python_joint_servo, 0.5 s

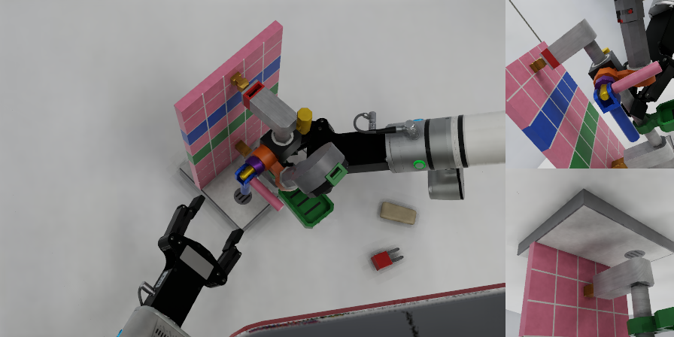R joints 37 101 -143 -31 -18 -56 231, 368 -23 135, 21 88 -42, -97 23 0, 16. L joints 5 -107 154 67 -44 38 56, 302 70 126, 80 -53 -28, -59 -62 -52, 58. Camera 100 55 831, 35 -6 -93, -16 -99 0
right.servo_j([0.645, 1.761, -2.500, -0.537, -0.321, -0.981, 4.027])
right.gripper.move(0.016)
left.servo_j([0.082, -1.871, 2.689, 1.172, -0.764, 0.662, 0.979])
left.gripper.move(0.058)

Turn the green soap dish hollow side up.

right.servo_j([0.653, 1.771, -2.495, -0.517, -0.318, -0.990, 4.022])
right.gripper.move(0.000)
left.gripper.move(0.059)
